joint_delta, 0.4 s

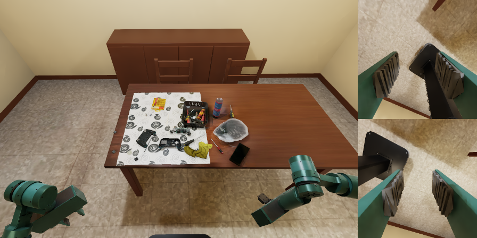R joints -74 51 32 -128 32 98 55, 218 -319 288, 5 1 -100, 45 -89 1, 36. L joints 92 104 -87 -120 14 118 -49, 210 400 289, 0 -1 -100, 61 -79 1, 46. Torso joints 229. Base. Head 0 48. Camera 63 3 1022, 66 0 -75, -1 -100 0

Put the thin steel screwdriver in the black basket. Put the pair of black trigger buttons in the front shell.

R500500500500500500500499 L500500500500500500500499 B519502500
